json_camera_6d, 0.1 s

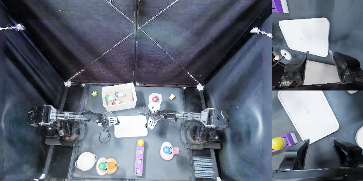R 81 245 1172, -44 41 80, 39 -71 58, 61. L -156 250 1157, 41 39 83, -91 21 36, 61. Camera 1230, 3 -44 -90
{"right": {"position": [0.081, 0.245, 1.172], "rotation": [-0.807, -0.571, -0.153, 0.392, -0.710, 0.584], "gripper": 0.061}, "left": {"position": [-0.156, 0.250, 1.157], "rotation": [0.034, 0.899, -0.436, -0.911, 0.207, 0.357], "gripper": 0.061}}

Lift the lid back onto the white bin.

{"right": {"position": [0.079, 0.246, 1.175], "rotation": [-0.900, -0.229, -0.371, 0.032, -0.883, 0.469], "gripper": 0.062}, "left": {"position": [-0.158, 0.252, 1.161], "rotation": [0.041, 0.897, -0.440, -0.915, 0.211, 0.344], "gripper": 0.061}}
